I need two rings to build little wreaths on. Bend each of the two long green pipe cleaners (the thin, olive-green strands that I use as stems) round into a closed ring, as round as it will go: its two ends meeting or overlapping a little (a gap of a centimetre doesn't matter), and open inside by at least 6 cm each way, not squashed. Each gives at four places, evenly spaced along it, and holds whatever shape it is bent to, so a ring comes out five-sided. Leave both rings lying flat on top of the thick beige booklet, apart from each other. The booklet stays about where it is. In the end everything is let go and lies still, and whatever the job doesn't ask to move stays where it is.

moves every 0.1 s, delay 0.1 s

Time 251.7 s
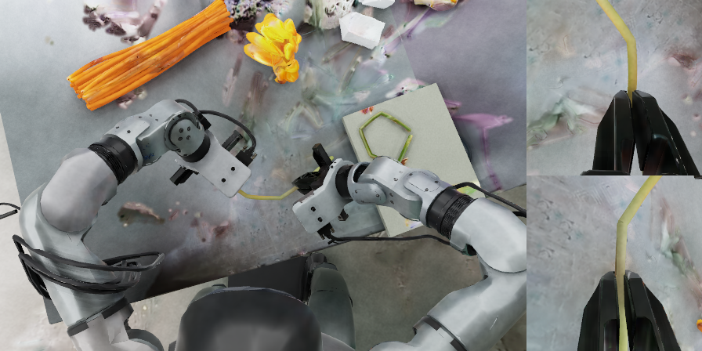C582 R512706272439579501445456571003e567642246 L487703273534588466429500430003e446638258

R494495499500476502497 L501499498500520500498e509514504
R494495499500477502497 L502499499500520500498
R495496498500477502497 L502499499500520500498
R495495499500478502497 L502500498500519500498
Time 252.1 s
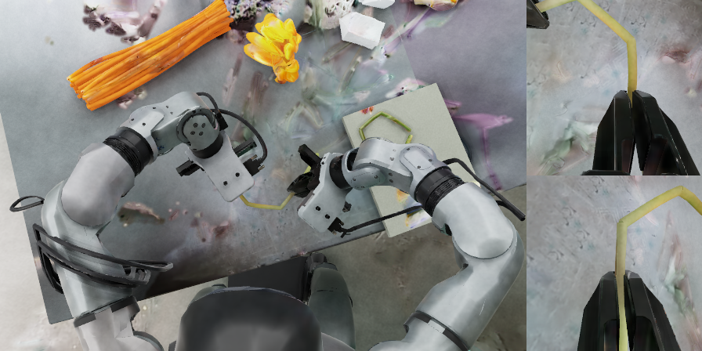C582 R510707270440578482428456553003e560646250 L489703272525587457414500450003e451642260

R495494499500477501497 L502500497500519500498
R498494501500485501497 L500500498500513500498
R499495501501489501497 L499500499500510500498
R499495501501491501497 L498500499499509501498
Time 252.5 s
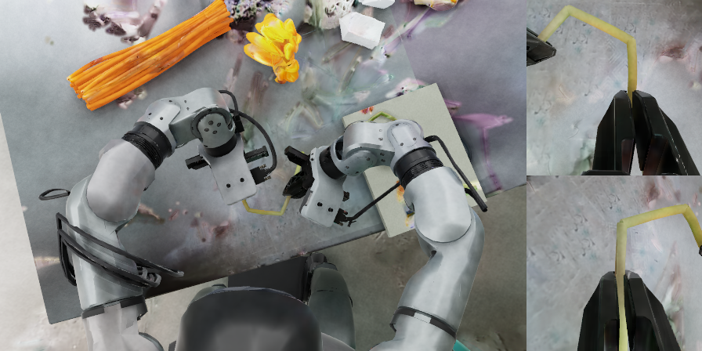C582 R509706269443576469419455538003e552650254 L490702271519586453406502466003e456645261

R498496501501492500497 L496501499499506502498
R500496503501496500497 L496501501
R501495504 L495501501
R500496504 L494502501
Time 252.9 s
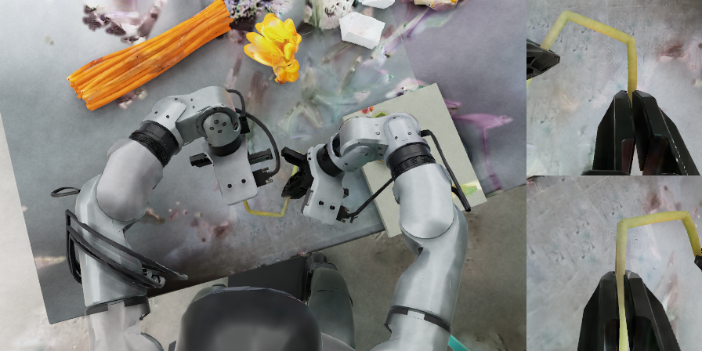C582 R508706268445576465417455532003e549651254 L491702270516586452404502472003e457646261

R500497503 L494502500
R500497503 L494502500
R500497503 L495502500
R500498502 L495502500
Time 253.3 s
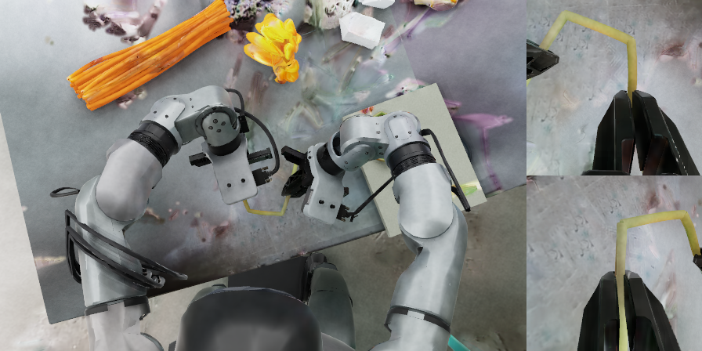C582 R508705269445576465417454532003e549651255 L491702270517586452404502471003e457646261

L496502499
L497501499
L497501500
hold
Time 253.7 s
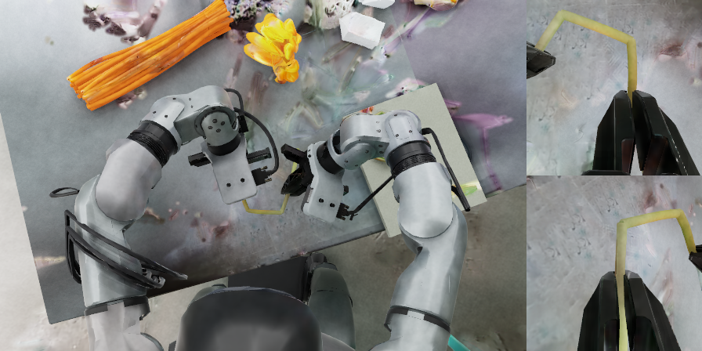C582 R508705269445576466417454532003e549651255 L490702270516586452404502471003e457646261

hold
hold
hold
L499500500500500501516
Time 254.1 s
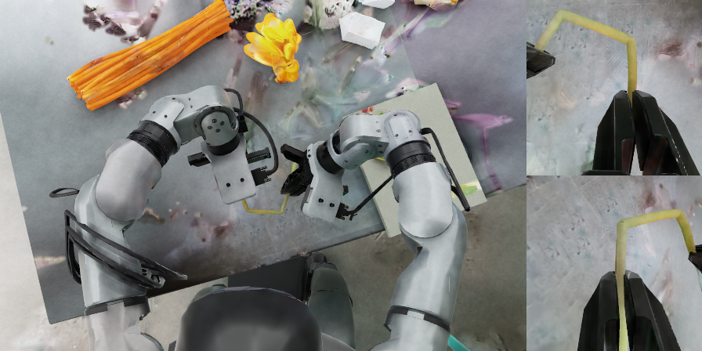C582 R508705269445576466417454532003e549651255 L490702270516586452404502471003e457646261

L499500500500500500516
L503500501501500499511
R498499501 L507498500501500497500
R498499501 L506498500
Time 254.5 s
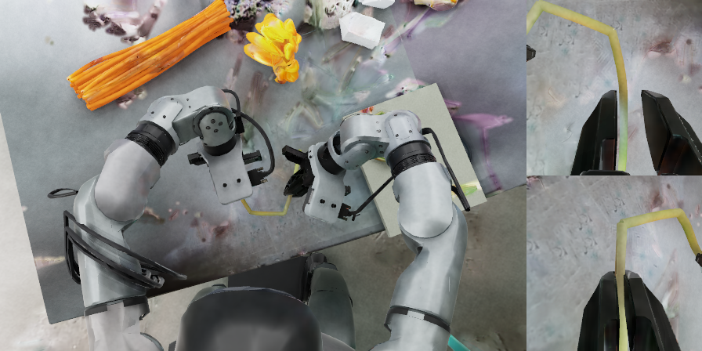C582 R509705269447577465416456531003e549651255 L488703270513586451404498472018e457646261

R498499501 L504498500
L503498501
L502500503507502496513
L501501506514503494513
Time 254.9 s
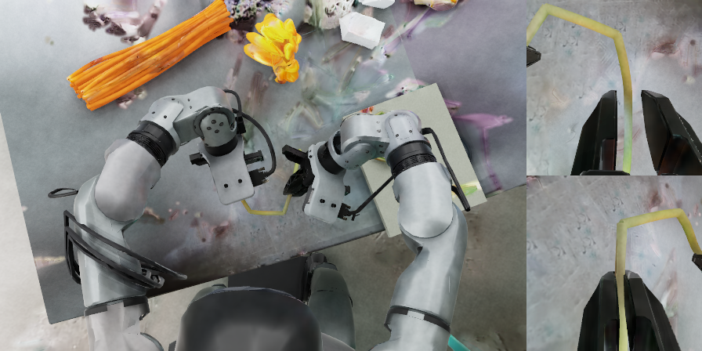C582 R509705269446577465416456531003e549651255 L490702271516587454404502471023e455645261

L497504506518504494507
L496507505519504494500
L497508506519503493500
L497507507520502493500
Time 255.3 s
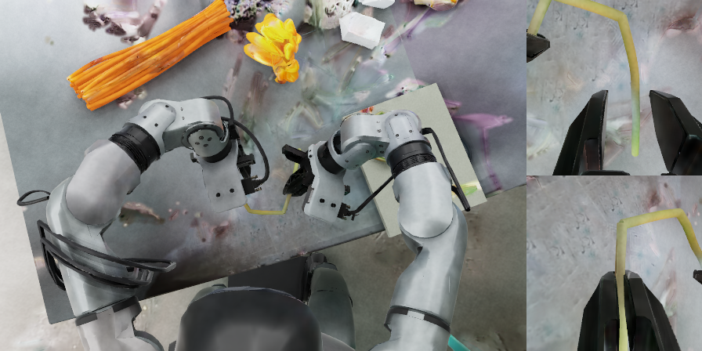C582 R509705269446577466416455532003e549651255 L489703274523594474404517476030e449640260

L499507508520501493500
L500506509520500492500
L501505510520499491500
L501504511520498490500e478507487
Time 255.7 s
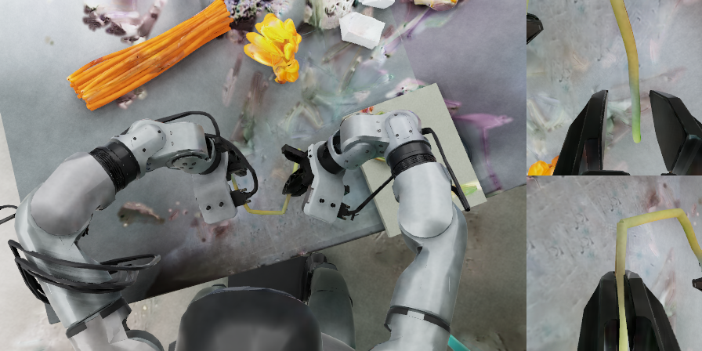C582 R509705269446577466416455532003e549651255 L488705277533594497407532480030e442638256

L502504508516498492500e482509489
L504502508514498493500
L505499506509500496470
L502500503504500498470
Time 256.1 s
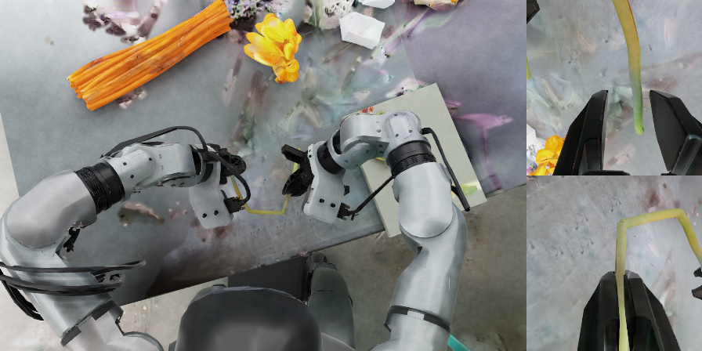C582 R509705269446577465416455532003e549651255 L488706280541590512411542484017e437639253

L501500500501501499483
hold
hold
hold
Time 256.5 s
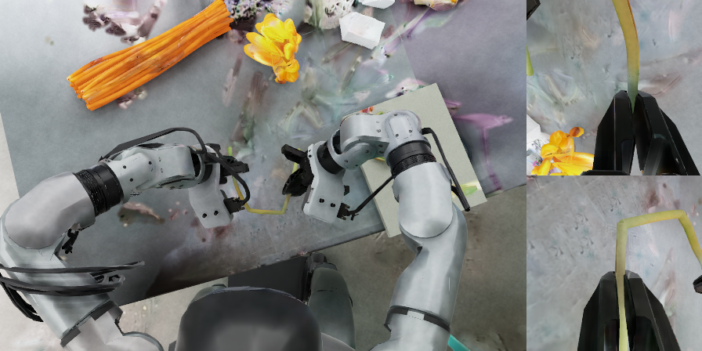C582 R509705269446577466417455532003e549651255 L488706280541590513411543485003e437639253

R500500500500500500515
R500500500500500500515
R500500500500500500512
hold
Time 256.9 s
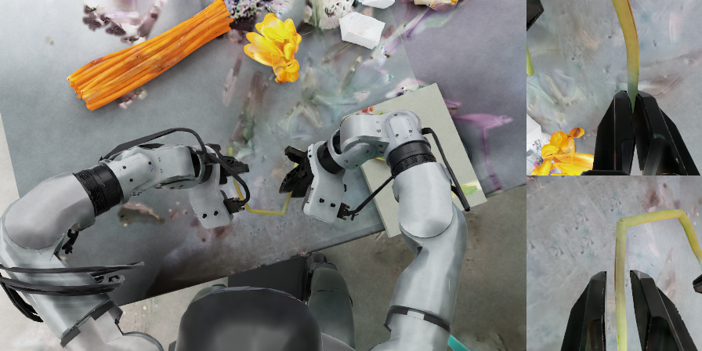C582 R509705269446577465416455532017e549651255 L489706280542590513411543485003e437640253

hold
hold
hold
R501501504506502497512
R503502509512505495512
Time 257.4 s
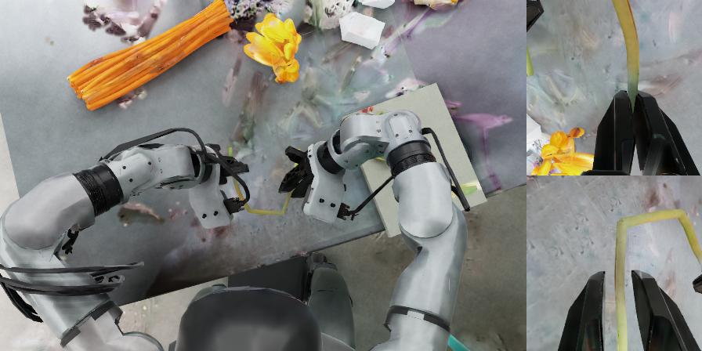C582 R509705270445577467417455532022e551649254 L488706280542590513411543485003e437640253

R504502511518505492507
R500502512519505492500
R500501514520505493500
R500500515520505494500
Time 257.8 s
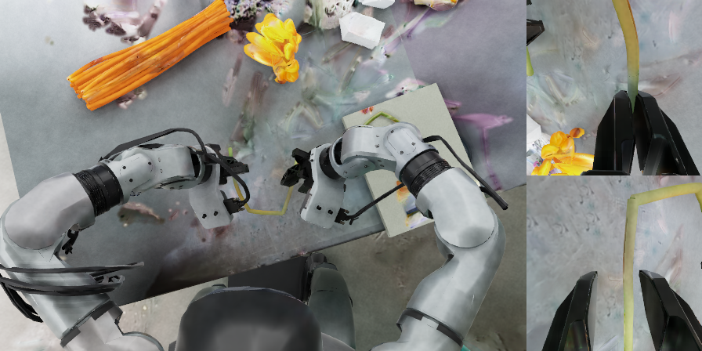C582 R511707274453588490414457529029e559644251 L488706280542590513411543485003e437640253

R501499516520506494500
R501499516520506493500e513502491
R501499514517506494500e510504492
R500497513515504496500
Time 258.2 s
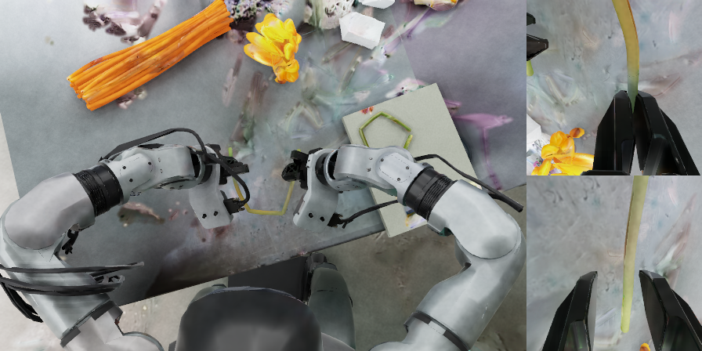C582 R511708276459591507413459527029e563643249 L488706280542590513411543485003e437640253

R500495511511502498471
R501497506506501499471
R501497503503500500483
R500498502
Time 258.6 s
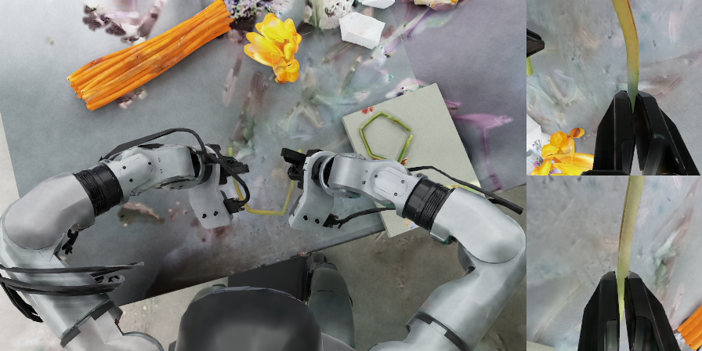C582 R511707278461591515413458526003e564644248 L488706280542590513411543485003e437640253

R500498502
R500498502
R499498503501497500497 L501500499501504500498
R499499504501493500497 L502500497501509500498
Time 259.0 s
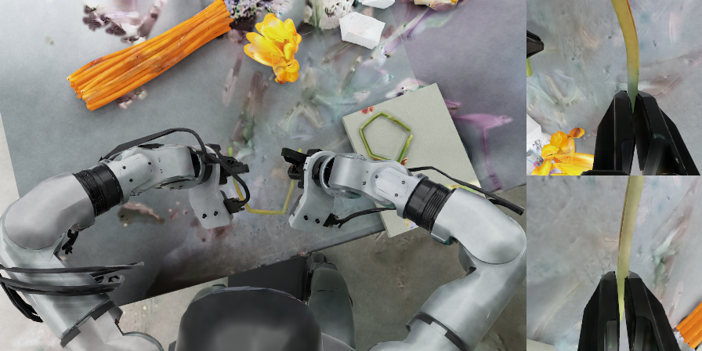C582 R511707279460590516413457525003e563644248 L489706280542590513411543485003e437640253

R498499506500488500497 L504500495502516500498
R496500506500485500497 L505499495502520500498
R496501505499484499497 L505500493502522501498
R497501504499484499497 L504500493502522501498
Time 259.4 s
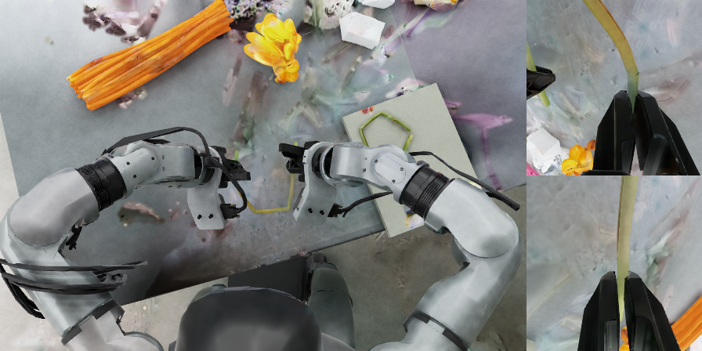C582 R510706281458590511410457511003e560643251 L491706278544589506410544506003e439639254

R497501505500484499497 L503500493503522500498
R497501504500484500497 L503499493503522500498
R498501503500483500497 L503500494503522500498
R499500502500481499497 L503499496502522500498e510504506
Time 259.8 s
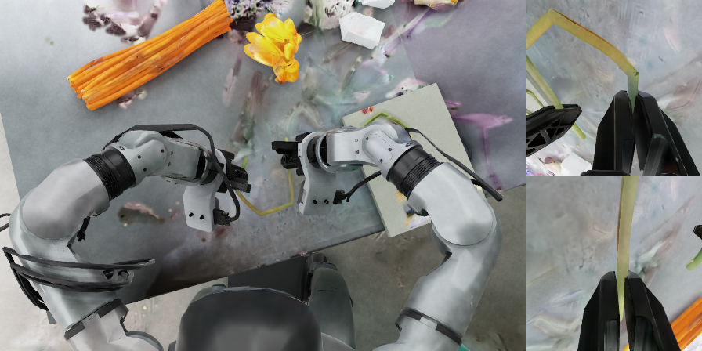C582 R508706283456590502410456493003e554643254 L492706275545589496416544531003e442639257

R500500500501479499497 L502499499502520500498e511505506
R502501497502479498497 L501498502501518500498
R503501495502479499497 L500499504501516500498
R503501494503478499497 L499499505501514501498
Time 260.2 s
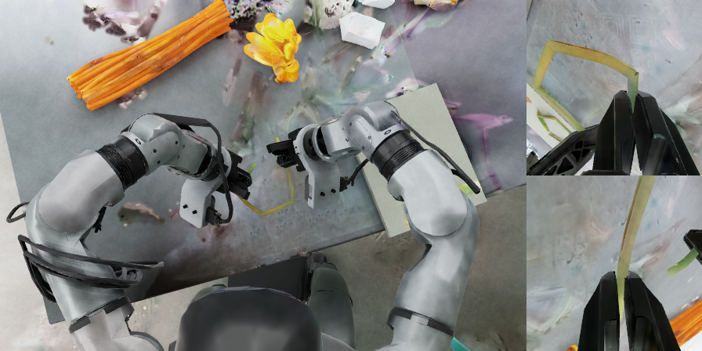C582 R507706282456589493416456470003e548642257 L494706274544589486426545550003e447640259

R502501493503478499497 L498499506501513500498
R502501493503478499497 L499498507501513500498
R502501493502481499497 L498499507501511501498
R502501495502484499497 L497499507502509501498
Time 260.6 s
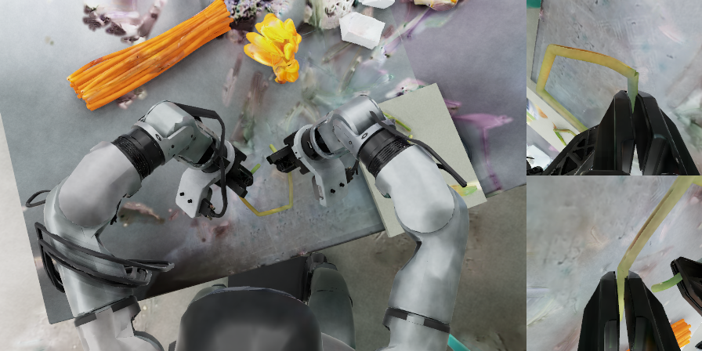C582 R506706279457589483427455448003e545640258 L494706275542588478436546562003e451640260

R502500498501490499497 L496500505502504501498
R502500500501495499497 L496500504
R503500501 L498499503
R503500502 L498499503
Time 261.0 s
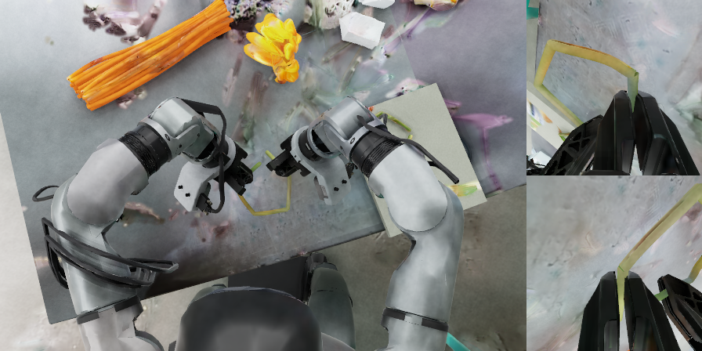C582 R506706278458588481431455443003e544640258 L494706275542588478438546564003e453640261

R503500502 L498500503
R504500503 L498500502
R503501502
R502500502
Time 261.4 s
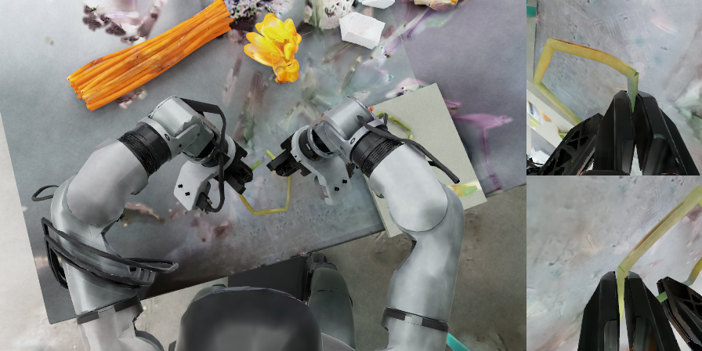C582 R506706279458589481431455443003e544640258 L494706276541588479438545564003e453640261

hold
hold
hold
hold
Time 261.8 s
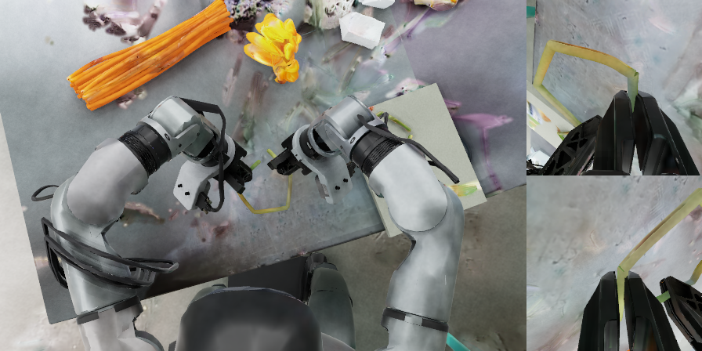C582 R507706279459589481431456443003e544639258 L494706276541589479437545564003e454640261

R500501497501496500497 L500500502499506501498
R500501494502492501497 L501500504498511502498
R499500493501492501497 L499500505499509502498
R498499493501492502497 L499500505500508501498
R497499492501492502497 L499500504500509501498
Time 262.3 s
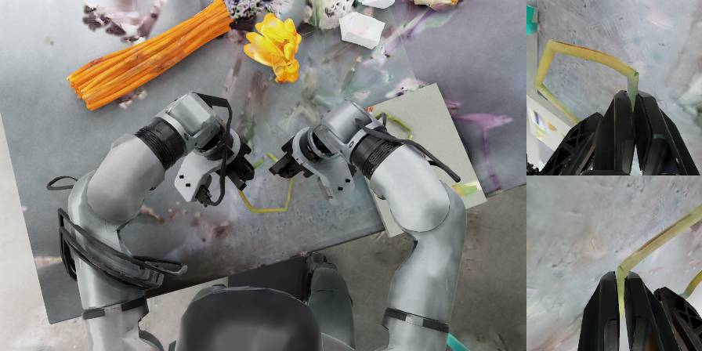C582 R507706277460590480436457437003e544639258 L494706276537589472444545569003e458640262

R498500493500493502497 L500500504500508501498
R498499496500496502497 L499500503500504501498
R498499498 L499500502
R498499498
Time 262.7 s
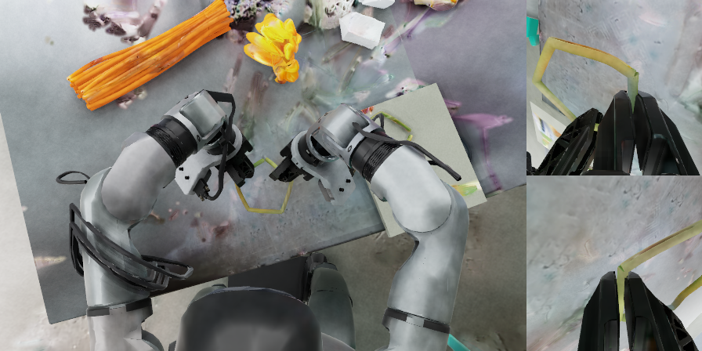C582 R507706276461589478440457433003e545639258 L494706277534589470448545573003e461640262

hold
hold
hold
L501500501501500500520
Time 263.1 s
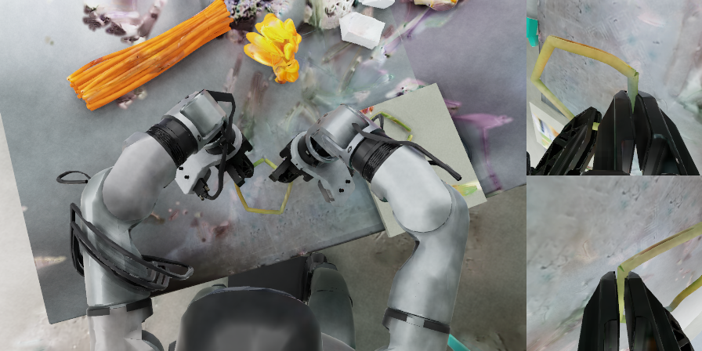C582 R507706276461589478440457432003e545639258 L494706277534589470448545573003e461640262

L500500501500500500520
L501500500500500499515
hold
hold
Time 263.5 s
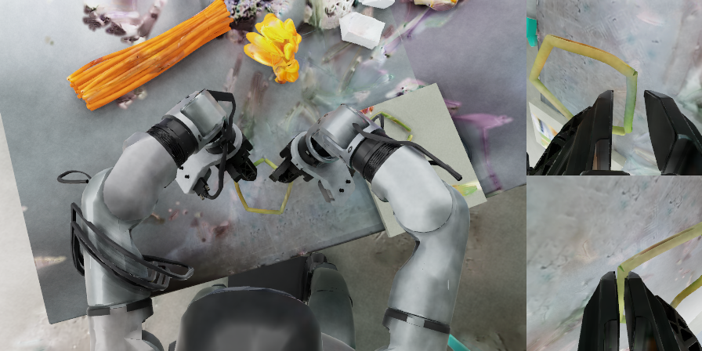C582 R506706276460589478440457432003e545639258 L494706278535589470448544573022e461640262

hold
hold
L496489503500500500506
L492478506500500500506
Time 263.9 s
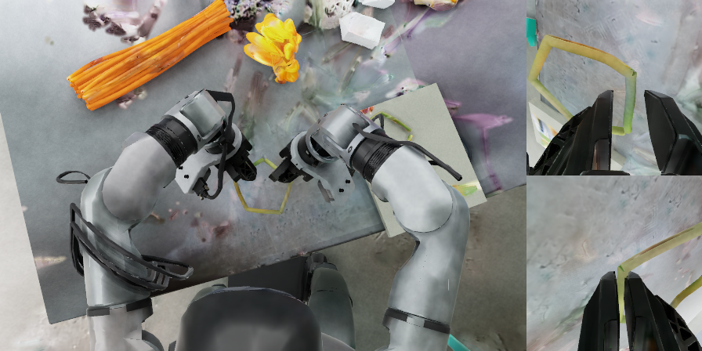C582 R506706276460589478440457432003e545639258 L494705278535589470448545573024e460638262

R505500500500505499497 L482471507500493501500
R509499500500509498497 L473472505500485503500
R507499499499508498497 L480482501499487502500
R511499497499509498497 L482484496499489500511
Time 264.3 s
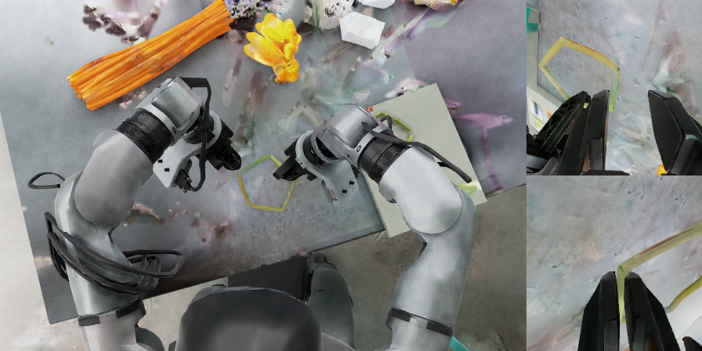C582 R509706276460590482435459437003e548638257 L486695282537590477438542566028e454633260

R518500497499512498497 L475486495499488500511
R521499496499513498497 L470483495499486500507
R524500495499513498497 L470485492499487499518
R529500496500513498497 L468486492499487499517
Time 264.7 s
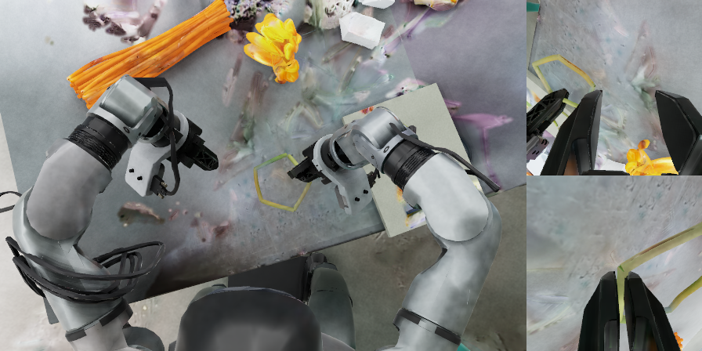C582 R517705276461591488425461447003e555637254 L476690281539591483428541556046e444629256

R531500496500513499497 L468488492499487499510
R531500496500513500497 L473492492499488499518
R534501495499513500497 L474494492498487499517
R535501496499513500497 L478495493498487499510
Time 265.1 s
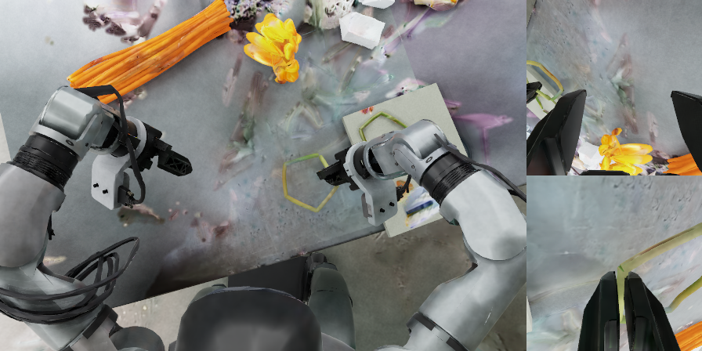C582 R530705275462592495416463461003e564635248 L464686279543590491420542543071e436627250

R536502495500512500497 L486496495498489499511
R539503495500512499497 L493498496498491499510
R538504495500512499497 L497499497499492499506
R538505495499512500497 L499500498499495499500
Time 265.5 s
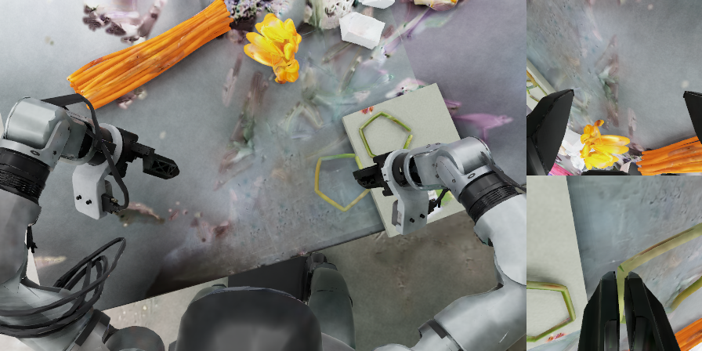C582 R542705274461592502411463474003e570634242 L459685278544590495416543532081e432627246

R541506496499513500497 L501500498
R541506496499513500497 L502501498
R542506496500513500497 L502501498
R543507496500514500497 L502501499
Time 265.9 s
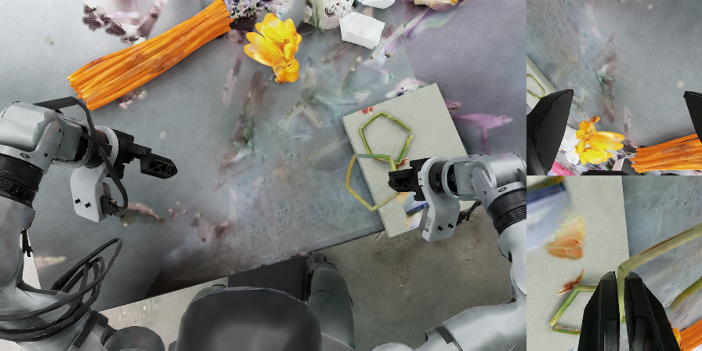C582 R555706273460591508409462488003e573634237 L459685278544590497415543530081e431627245

R542507496500514499497 L502501499
R541508496500515500497
R539508496500515501497
R536508496500515501497
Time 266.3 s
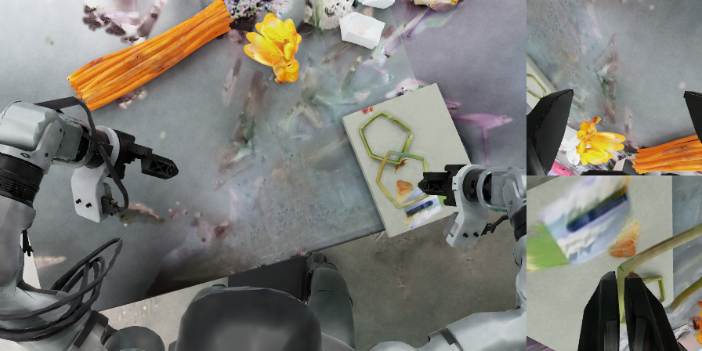C582 R568708272461591516408460503003e575635235 L459685278545589496415544530081e432627245

R524505497499510500497
R518506496499509500497 Le502495500
R517508495499510501497e502511497 Le502494500
R518509494499511501497e502512496
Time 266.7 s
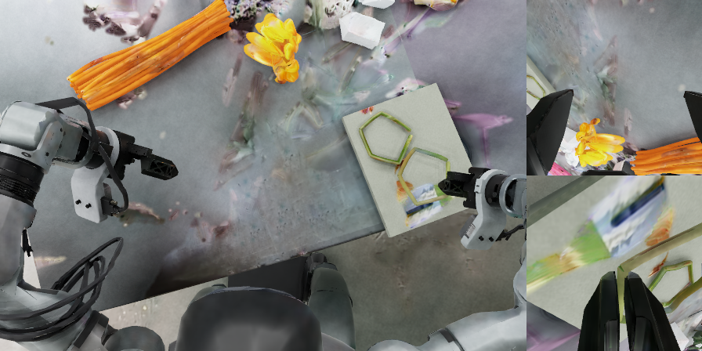C582 R575709272462590520410459513003e575637234 L459685278545589496415544530081e432626246

R515506499500509501497 L500501498
R511503500500506500497
R510506497499507501497
R509508495499509501497
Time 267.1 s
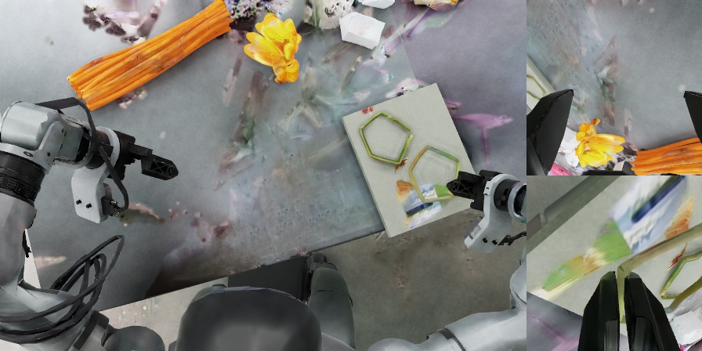C582 R578710272463589525412458520003e576640234 L459686277544589495415544530081e432626246

R508508496499509501497
R505508496499506501497
R505509496498503500497
R504508496
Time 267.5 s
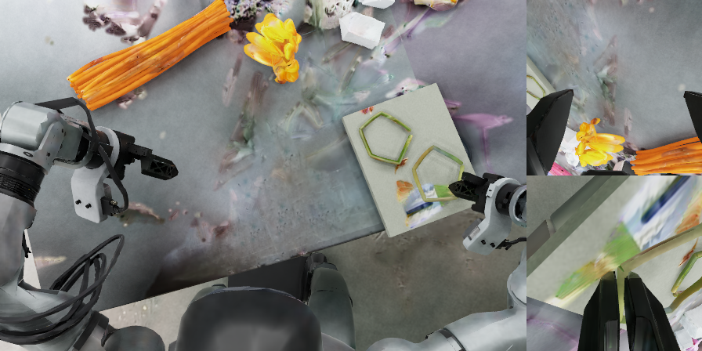C582 R579712273462588528414455526003e575642234 L459685277545589495415544530081e432625246

R505505495
R506504493498501498497
R505504492498501498497
R506504493498501498497
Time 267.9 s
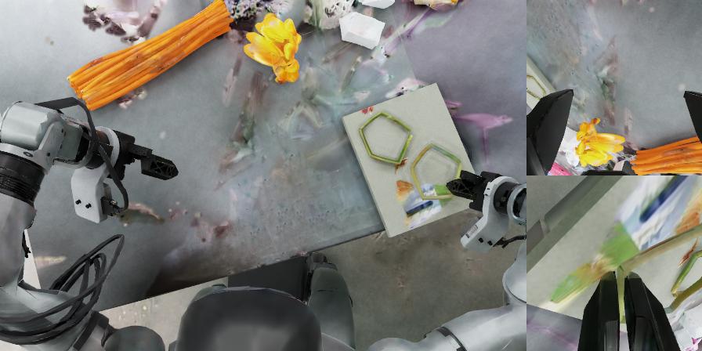C582 R578713273462588528414455525003e575643234 L459685277545589495415544530081e432625246

R506504494498502498497
R504503496
R502503496
R501501498
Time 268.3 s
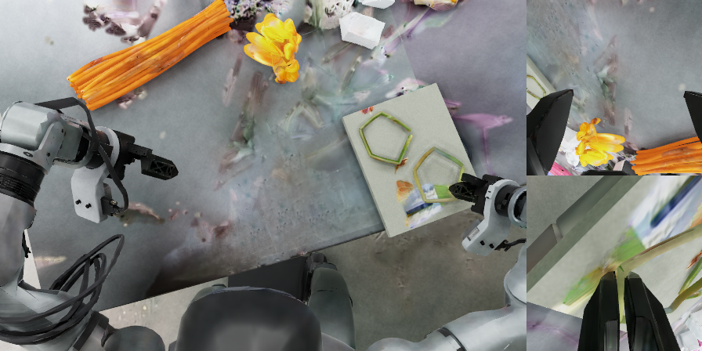C582 R580714271464589527414457527003e575643234 L459685277545589495415544530081e432625246

R501500498
hold
hold
hold
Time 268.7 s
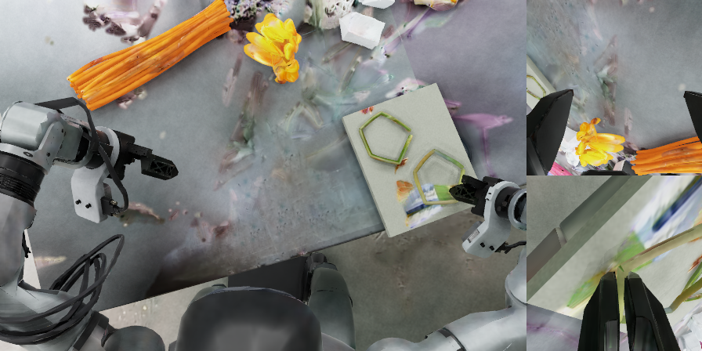C582 R580714271464589526414457528003e576643233 L459685277545589495415544530081e432625246

hold
hold
R500499501500499500514
R500499502501499500514
R504488500501499500518
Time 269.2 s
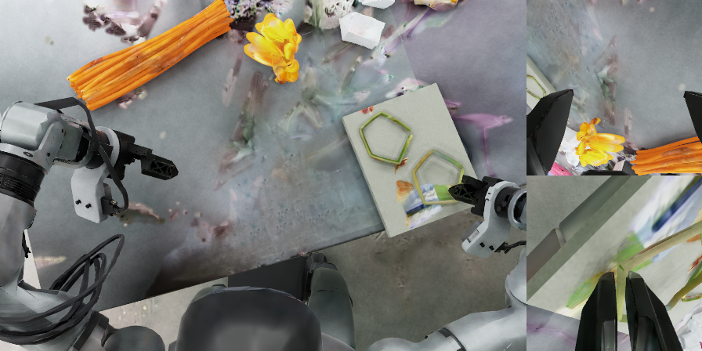C582 R580713271463589527414456528014e576642233 L459685277545589495415544530081e432625246

R506479497500499500509
R508468497499499500511
R507465498498499500507
R507469498
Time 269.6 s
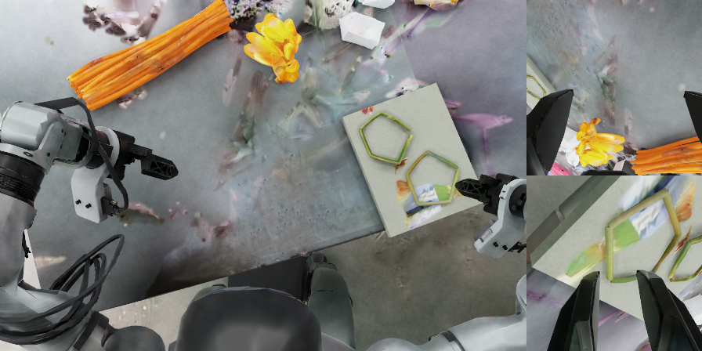C582 R583703272464589529414456526028e576637232 L459685277545589495415544530081e432625246

R509472498498500500525
R510476498498500500524
R513477499498500499514
R512482499
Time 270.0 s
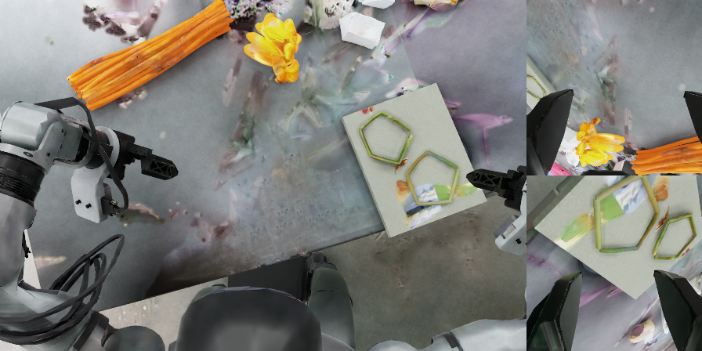C582 R585693273463588528414456526052e576633233 L459685277545589495415544530081e432625246

R509487499
R507491499499500500529
R506492499499500500529
R506493500499500499517
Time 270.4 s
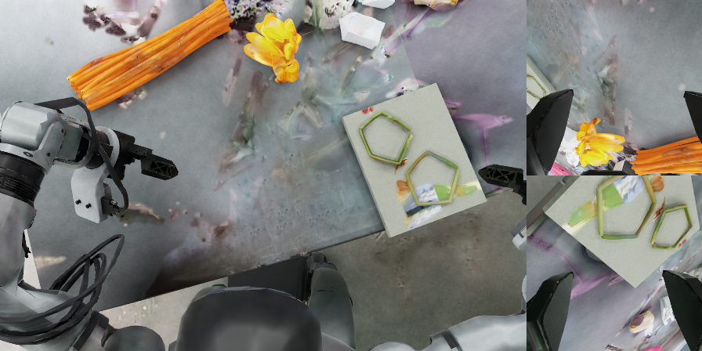C582 R588689273463589528414456526078e575632235 L459685277545589495415544530081e432625246

R505493501
R505493501
R505494501
R505495500
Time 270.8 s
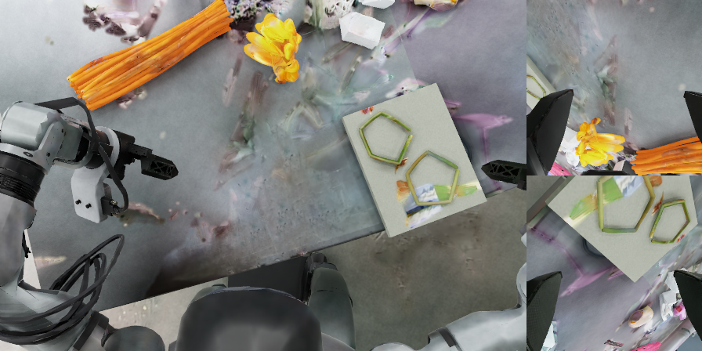C582 R589686274463589528414456526080e574633236 L459685277545589495415544530081e432625246

R503497499
R502498499
hold
hold
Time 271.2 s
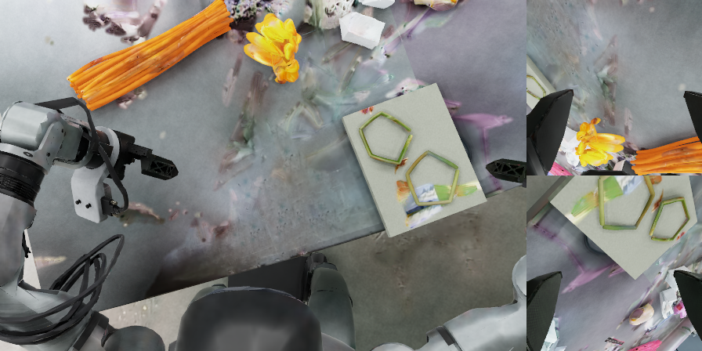C582 R590686273464589528414456527080e573633237 L459685277545589495415544530081e432625246

hold
hold
hold
hold
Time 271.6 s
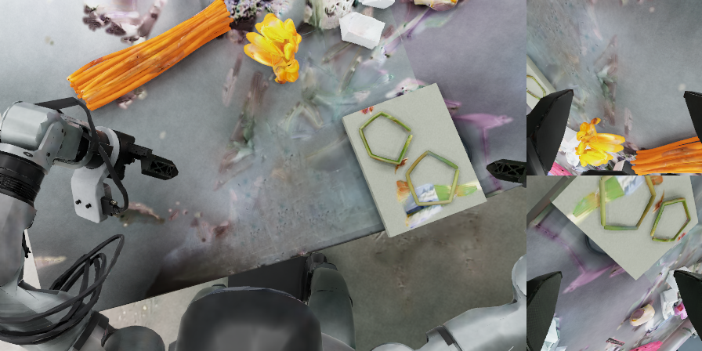C582 R590686273464589527414457527080e573633237 L459685277545589495415544530081e432625246

hold
hold
hold
hold
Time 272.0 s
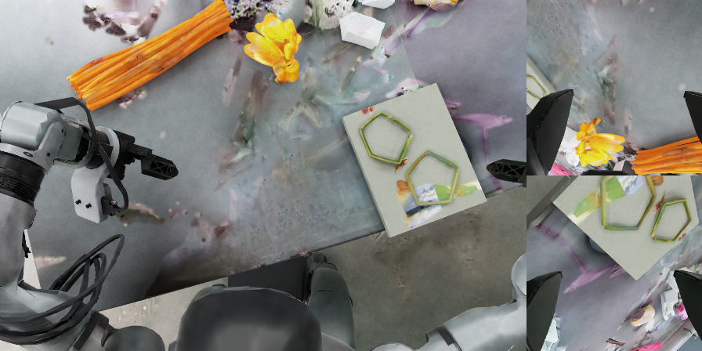C582 R590686273464589527414457527080e573633238 L459685277545589495415544530081e432625246

hold
hold
hold
hold
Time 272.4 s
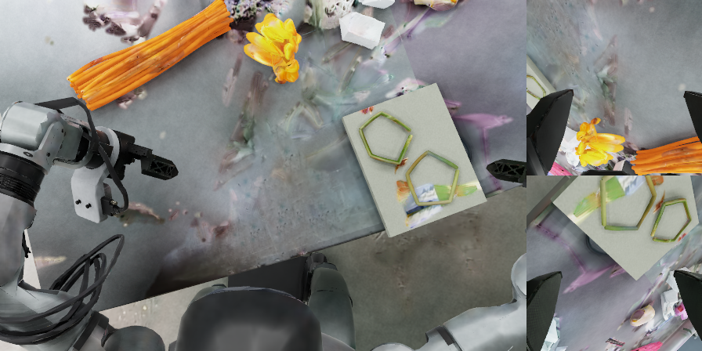C582 R590686273464589527414457527080e573633238 L459685277545589495415544530081e432625246

hold
hold
hold
